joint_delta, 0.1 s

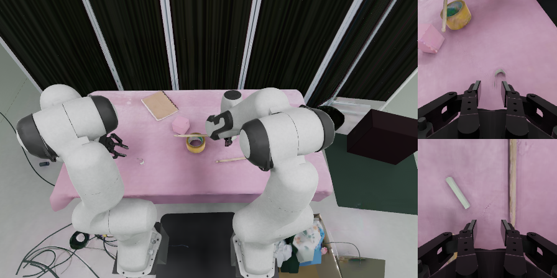R joints 13 6 2 -143 -1 149 54, 453 -131 113, -1 0 -100, -99 -11 1, 35. L joints 1 15 36 -139 -51 115 135, 381 381 106, 11 -67 -74, -95 16 -28, 30. Camera -199 -41 1104, 55 0 -83, 2 -100 1

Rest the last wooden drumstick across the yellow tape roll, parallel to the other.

R467460478417502548423502 L500500500500500500500501
